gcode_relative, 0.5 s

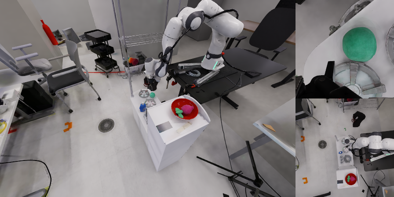R 530 -140 150, -14 0 -99, 57 82 -9, 83. Camera 911 675 951, -25 -63 -73, -93 37 0

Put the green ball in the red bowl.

G91 G1 X-1.4 Y-3.6 Z-13.7 A0.0 B0.0 C-0.4 S83.3
